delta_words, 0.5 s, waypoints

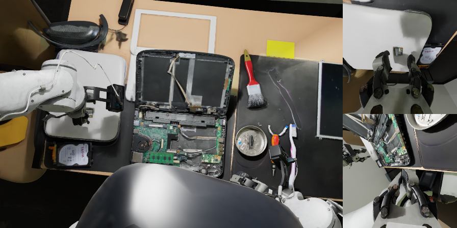R 167 946 22, -62 67 41, 56 74 -37, 0. L -242 952 209, 0 100 0, 1 0 -100, 44. Camera 1024, 0 98 21, 100 0 0

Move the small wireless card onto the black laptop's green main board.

R right 0 L down 25 away 1 tipaway 0 open 1
